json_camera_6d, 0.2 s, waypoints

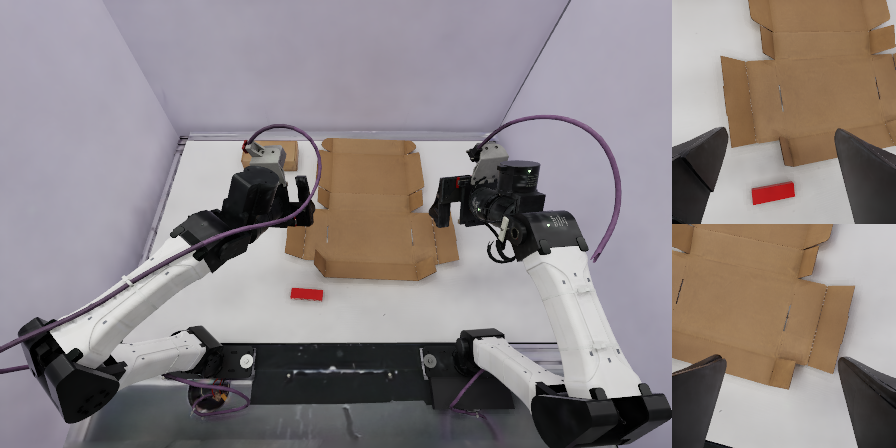R 260 -38 708, -21 -33 92, 98 -13 18, 90. L -98 -42 715, 29 -42 86, 95 4 -30, 91. Camera 853, 1 -51 -86
{"right": {"position": [0.260, -0.038, 0.708], "rotation": [-0.059, -0.937, -0.344, 0.976, -0.126, 0.175], "gripper": 0.090}, "left": {"position": [-0.098, -0.042, 0.715], "rotation": [-0.092, -0.905, -0.415, 0.953, 0.041, -0.300], "gripper": 0.091}}

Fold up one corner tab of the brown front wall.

{"right": {"position": [0.260, -0.018, 0.733], "rotation": [0.002, -0.948, -0.317, 0.992, -0.037, 0.118], "gripper": 0.090}, "left": {"position": [-0.083, -0.027, 0.750], "rotation": [-0.096, -0.922, -0.375, 0.976, -0.013, -0.219], "gripper": 0.086}}
